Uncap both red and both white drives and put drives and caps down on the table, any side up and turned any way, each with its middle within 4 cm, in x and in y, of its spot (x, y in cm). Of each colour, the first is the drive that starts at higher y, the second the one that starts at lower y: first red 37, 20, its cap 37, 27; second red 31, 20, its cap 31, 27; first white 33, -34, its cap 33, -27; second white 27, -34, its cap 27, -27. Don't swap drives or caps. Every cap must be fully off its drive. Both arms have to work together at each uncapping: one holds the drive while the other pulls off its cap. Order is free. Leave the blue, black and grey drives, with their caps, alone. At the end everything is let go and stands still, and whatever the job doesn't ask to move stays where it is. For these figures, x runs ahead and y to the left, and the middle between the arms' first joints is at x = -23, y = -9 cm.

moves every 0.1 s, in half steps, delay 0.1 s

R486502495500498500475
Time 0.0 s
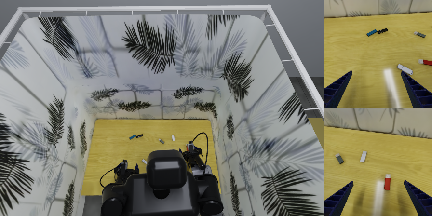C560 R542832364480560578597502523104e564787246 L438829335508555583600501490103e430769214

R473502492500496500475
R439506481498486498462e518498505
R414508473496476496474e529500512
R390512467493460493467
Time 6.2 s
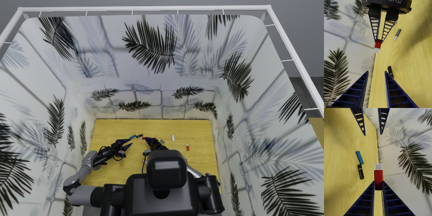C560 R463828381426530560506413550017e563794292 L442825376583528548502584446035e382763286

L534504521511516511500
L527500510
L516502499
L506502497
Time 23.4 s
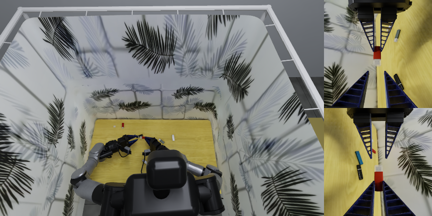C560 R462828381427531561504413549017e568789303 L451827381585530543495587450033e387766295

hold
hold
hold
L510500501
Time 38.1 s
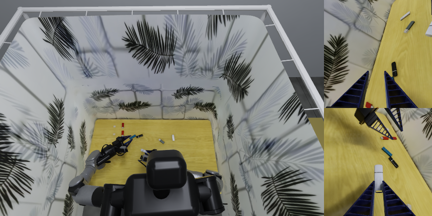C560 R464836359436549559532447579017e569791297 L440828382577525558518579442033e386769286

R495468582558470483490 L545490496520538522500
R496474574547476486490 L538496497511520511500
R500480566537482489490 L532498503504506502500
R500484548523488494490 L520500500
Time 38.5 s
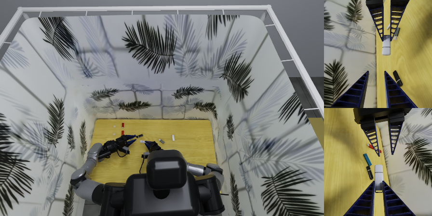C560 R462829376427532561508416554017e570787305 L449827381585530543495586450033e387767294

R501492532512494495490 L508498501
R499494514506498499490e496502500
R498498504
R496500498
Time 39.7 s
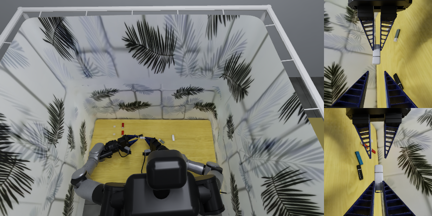C560 R462828380426530561506413550017e570787307 L452827381585530543495587450033e388767295

L534502499
L528502498500500500495
L518500498500500500495
L508500499500500500468
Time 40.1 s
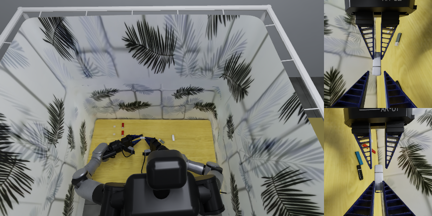C560 R462828380426530561506413550017e570787307 L457827381585530543495587451031e388768295

L502502498500500500470
L500500498500500500483
L500500498500500500483
L494500499500500500483
L490500499
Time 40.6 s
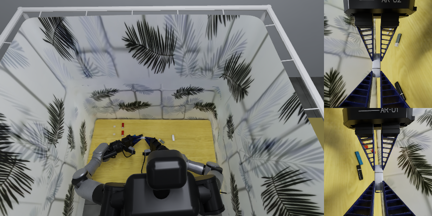C560 R462828380426530561506413550017e570787307 L458827381585530543494587451017e388768295

L478498500
L470498501
R504502502 L464500503
R507504507 L459502507
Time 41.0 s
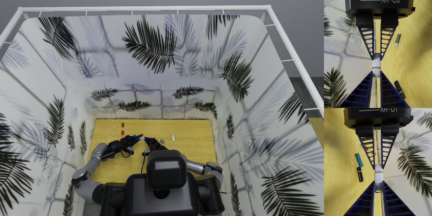C560 R461827379425529560506414550017e569787307 L456827380586529542495587451017e388768295

R509504507 L467504509
R511506509 L475504510
R507504507 L483502507
hold
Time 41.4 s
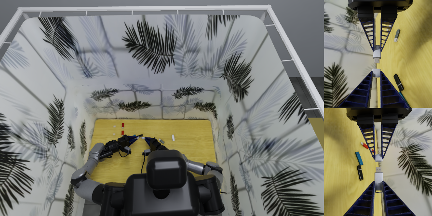C560 R462828380426530561506413550017e570787307 L451827381585530543494587451017e388767295

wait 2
R518500503498504502490
R536502505494508503490
R567506518487520511490 L498504496492494497490
R590508530480528518490 L499510494487490493490
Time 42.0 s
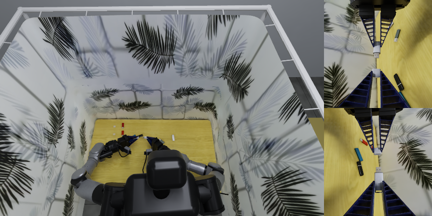C560 R468828382429530563511415552017e572787305 L450827381585530544495586450017e388767294

R607514539474538522490 L537520487471478486490
R611512545472546526490 L572530482458466478490
R609514545470548528490 L595530474450462474490
R609516545468550527490 L594532478446456471490
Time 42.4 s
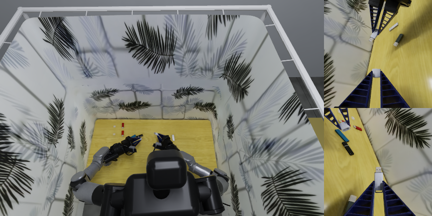C560 R492832391446534577545434560017e578788296 L460833380576533555522567429017e388770290

R604514547468550527490 L596532478444456469490
R602516547467550529490e495506492 L592536478442456469490
R602518549470552528490e490506499 L588544481446456471490
R602520549467552529490 L588548483448456472490
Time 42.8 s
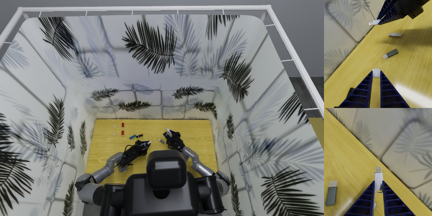C560 R512835400466544583574458552017e578788294 L476840377565542563555532423017e393776288

R602524551468550527490 L563558487456464476490
R606524555472548526490 L543560494465472483490
R602536553472546524490 L514554497481484492490
R600544553474542522490 L506538499496496498490
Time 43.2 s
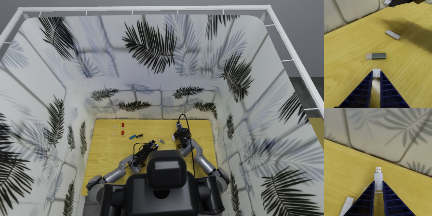C560 R534842410486558580595486527017e577787300 L488851375557551565575500434017e405786288

R575550540480532518490 L496524500
R552556526485524513490 L500510498
R521550512491512507490e471504516 L500502500500500500518
R506536504e476508504 L502500500500500500518
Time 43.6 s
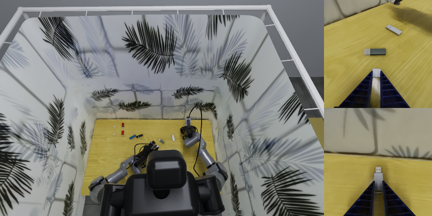C560 R548852417495568574600499508017e575785307 L488856374556551565576500435018e407787287

R498522498 L502484500500500500514
R500510498 L502470500
R496502500500500500518 L478446500504500504500
R496500500500500500518 L456430500507500511500
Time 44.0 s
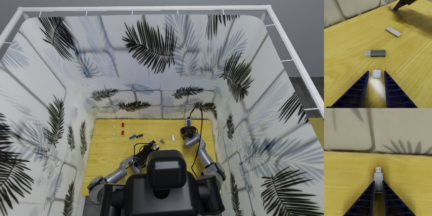C560 R548856417495568573600500507018e572786308 L487852374556552565576501435033e405786287

R496500500500500500514 L424430498513500517500
L404436494514500521500
L386448492516500525500
L388452493518500526500
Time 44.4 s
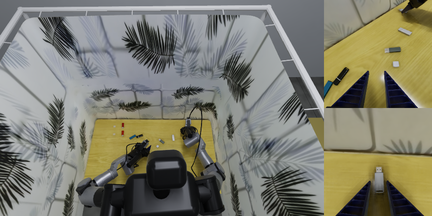C560 R548856417495568573600500507034e572786308 L469839374548553570575517436033e392777282

L390462493514500523500
L392464493514500521500
L408472496511500517500
L426482494507498513500
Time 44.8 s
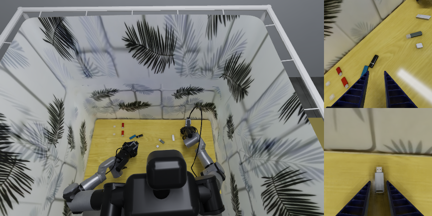C560 R548856417495568573600500507034e572786308 L446831373539553576570537439033e381765274

L452486496505498506500e488480475
L470492496
L488496499
hold
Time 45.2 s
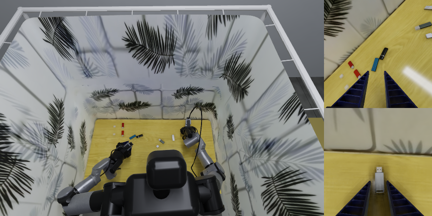C560 R548856417495568573600500507034e572786308 L436828372536552578569542440033e378760270

hold
hold
R500484500
R500468500
R474452480500496500500
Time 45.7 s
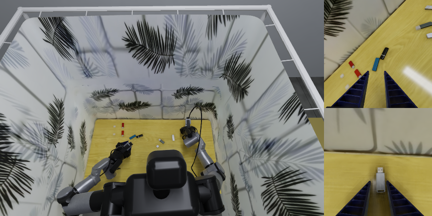C560 R547854417495568573600500507034e572786307 L436828373536552578569542441033e378760270

R447444457500490500500
R415454439502480500500
R402468426502474500500
R393484417498466500500
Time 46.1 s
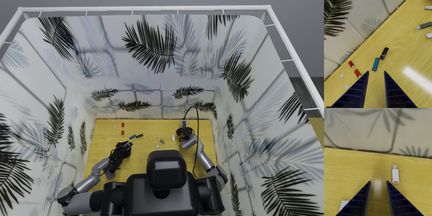C560 R532843405486568572598500519034e575787302 L436828372536552578569541441033e378760270

R392488419500462500500
R396496419500458500500
R397504417498452500500
R402510422500452500500
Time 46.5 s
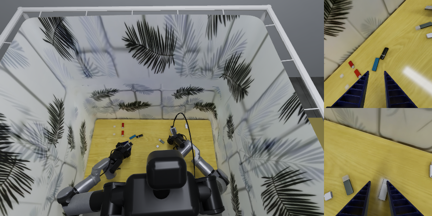C560 R512842391467568566590500544034e576788297 L436828372536552578569541441033e378760270

R404516424500452500500e500500498
R419526435500460500500e492504501
R434530448500470500500
R463534467498480498500
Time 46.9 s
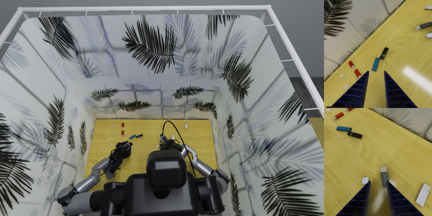C560 R492846375447568551570500572034e577788298 L436828372536552578569541441033e378760270

R479532484500488500500
R496520496
R500508496
hold
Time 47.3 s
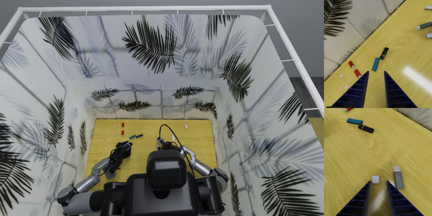C560 R489850373445568548566500575034e576788299 L436828372536552578569541441033e378760270

hold
R494508499
R486516503
R482518502498498500500
R484518503
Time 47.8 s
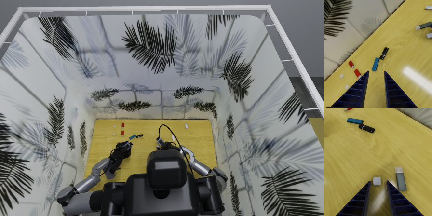C560 R487852373445568548566500575034e574788299 L436828372536552578569541441033e378760270

R492518503
R498518500
R502514500
R500510498
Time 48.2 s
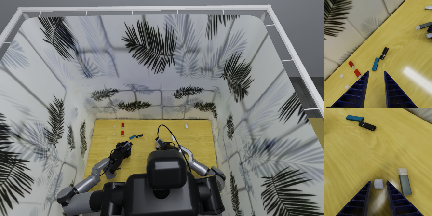C560 R486855374444568548565501576034e572789300 L436828372536552578569541441033e378760270

R500508498
R500506498
R500504498500498498466
R500504498500498498466
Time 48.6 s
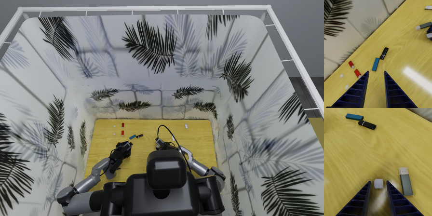C560 R486856374444568547565500576019e572789300 L436828372536552578569541441033e378760270

R500502500500500500481
R502502500500500500485
R502488500500500500485
R502472500500500500485
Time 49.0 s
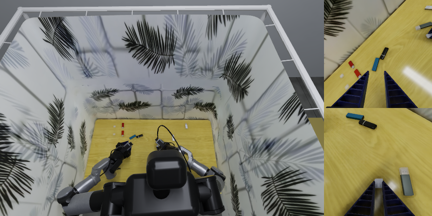C560 R486856374444568547565500576016e573789300 L436828372536552578569541441033e378760270

R522452522500508500490
R541440544500516500490
R564448572502526500490
R579460585502530500490
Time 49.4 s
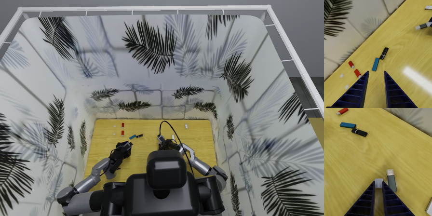C560 R491847379449569551571501570016e575787301 L436828372536552578569541441033e378760270

R593478592502534500490
R592486594502538500490
R593498592500538498490
R589504592500536500490
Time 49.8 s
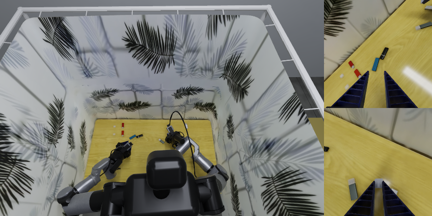C560 R510843398463568563587500550016e575786304 L436828372536552578569541441033e378760270

R587518588500534500490e472500524
R583530583500530500490e466498527
R557546557500522500490
R541554538500516498490
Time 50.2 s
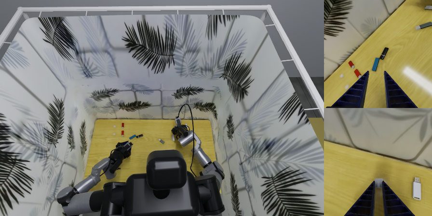C560 R527847415478568570596500529016e570786309 L436828372536552578569541441033e378760270

R517548513498508500490
R508532505
R500518502
R498508502
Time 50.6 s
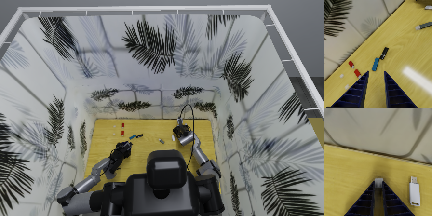C560 R530856418482568571597500524016e566786312 L436828372536552578569541441033e378760270

R498500502500500500519
R498500500500500500519
R500500500500500500514
hold
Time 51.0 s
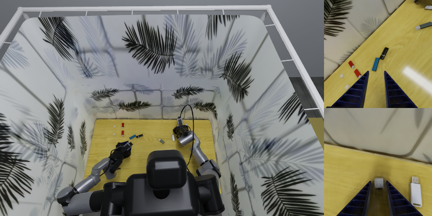C560 R530856418482568571597500524032e565786312 L436828372536552578569541441033e378760270

hold
hold
R500482500
R500466500
R490444471502504500500
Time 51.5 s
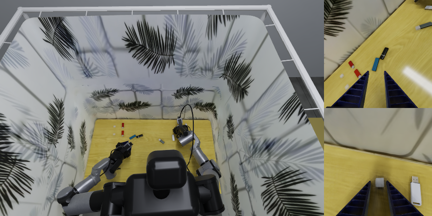C560 R530853418482569571597500524033e566787309 L436828372536552578569541441033e378760270

R479432438502510500500
R462452404502514500500
R451472386502516502500
R455508392500512504500
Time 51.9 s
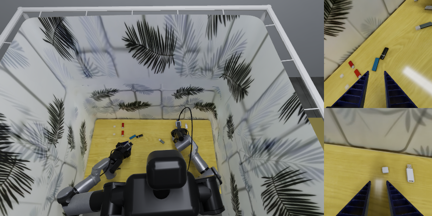C560 R526844404490568573599499515033e566791300 L436828372536552578569541441033e378760270

R465526417500508502500
R480536450e500506472
R488532477500502502500e512498499
R502516496
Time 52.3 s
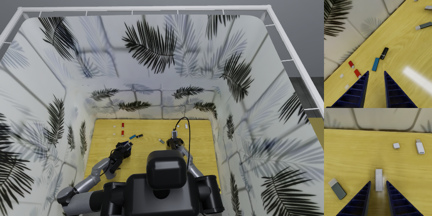C560 R519849389493568573600501509033e563795288 L436828372536552578569541441033e378760270

R500506496
hold
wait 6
R500512504500502498500
R499524508
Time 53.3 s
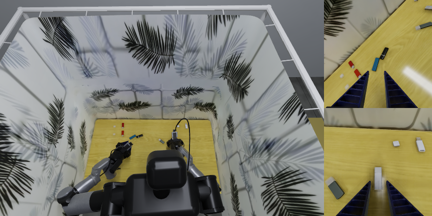C560 R520851389494568573600500508033e564794288 L436828372536552578569541441033e378760270

R496526504
R498520502e509494517
R498514500e514494519
R500508502
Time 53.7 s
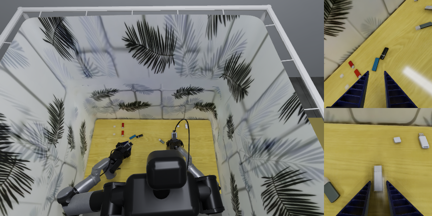C560 R520855389494568573600500507033e564794290 L436828372536552578569541441033e378760270

R498504502
R498502502
R498502500500502500466
R498502500500502500467e511494515
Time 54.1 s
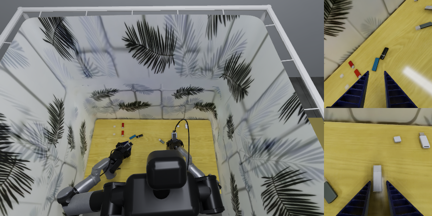C560 R520856390495568573600499508026e565794291 L436828372536552578569541441033e378760270

R498502500498500502481e515492517
R500502500498498500483
R500486498500500500483
R500472498500500500483
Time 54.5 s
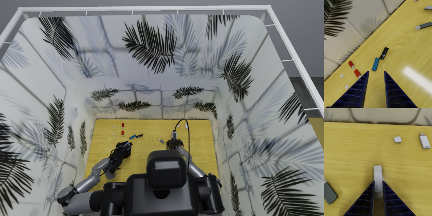C560 R520856390495568573600500508017e566793292 L436828372536552578569541441033e378760270

R476450498511484491490 L502498504504506502500
R458436498522468482490 L503498510508512505500
R431444490528454476490 L502498518515524509500
R421454487534448473490 L506496525523534512500
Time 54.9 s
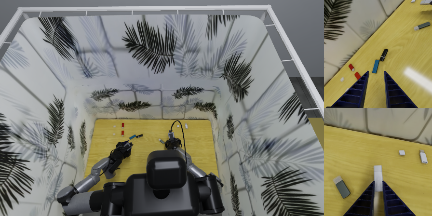C560 R514845389489561579597488523017e568793292 L437828374540549577564545438033e378760271

R415464483535444471490 L508498527529544514500
R419468483535444469490 L514498527535552515500
R421474485535444469490 L514498525537556517500
R423480484535442469490 L516498523537554517500
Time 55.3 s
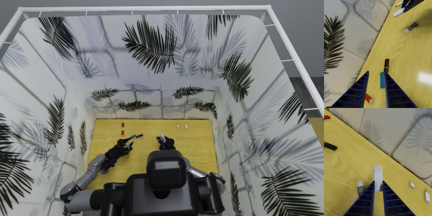C560 R496837387467543584575458551017e572791294 L441827378563537568534566433033e380763276

R425480484535442467490 L518500520535550517500
R423482486535444467490 L523502514531548515500
R421482485535446471490 L523500510525538512500
R423486486533450471490 L523500510519528510500
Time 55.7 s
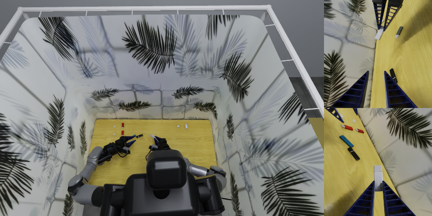C560 R476830383439531573532426558017e574787303 L447827380583530548500584446033e386768288

R433490488524460476490 L524502504510516505500
R443488491520468482490 L522500506
R462494495511480487490 L512500501
R476498496505488492490 L506496501
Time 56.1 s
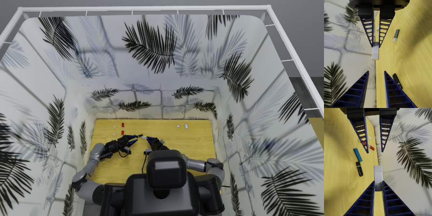C560 R465828381428530563509414551017e572784311 L451827381585530543494586450033e389770292

R492502499502496496490e496498504
R500506500e500502496
R506508501
R506506501
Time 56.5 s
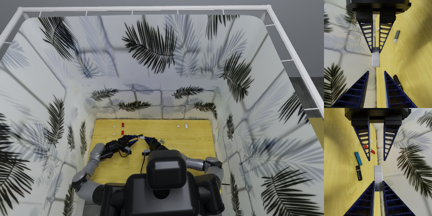C560 R462827381426530561505413549017e570783313 L451827381585530543495586450033e389770292

R506506501
R506504501
R506504502
hold
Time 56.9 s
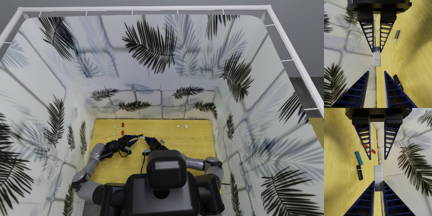C560 R462828381427530561505413549017e571783313 L451827381585530543494586450033e389770292

hold
hold
L508500501
L518502502
L526502500
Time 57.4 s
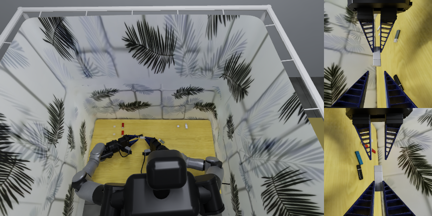C560 R462828381427530561505413550017e571783313 L453827381585531543494586450033e389770293

L530500499
L522500498500500498495
L514500497500502498495
L506502499500500498468
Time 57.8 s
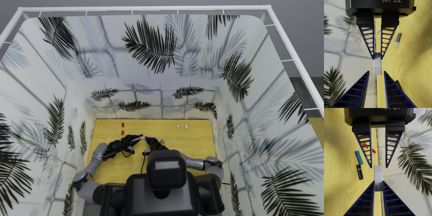C560 R462828381427530561505413550017e571783313 L457827381585530543495586450029e390771293

L502502500500500500470
L500500500500500500484
L500500500500500500484
L496500500500500500484
L490500499
L480498500
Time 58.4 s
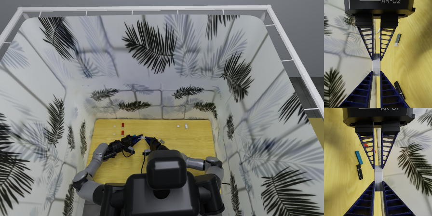C560 R462828381427530561505413550017e571783313 L457827381585530543495586450016e390771293

L470498503
R504500502 L463500505
R508502505 L459500507
R509504507 L465502509
